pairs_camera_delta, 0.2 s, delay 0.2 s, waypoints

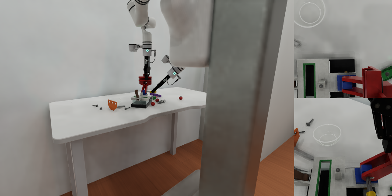R 45 -50 978, -69 64 34, 25 -23 94, 31. L 1 -132 993, 0 96 26, 26 -26 93, 23. Camera 273, 0 -97 -24

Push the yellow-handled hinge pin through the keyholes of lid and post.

R: position x=-2 y=+0 z=+1 grip=-13 | L: position x=+0 y=+0 z=+0 rotation rx=-0.6 ry=-0.1 rz=+0.4 grip=-13
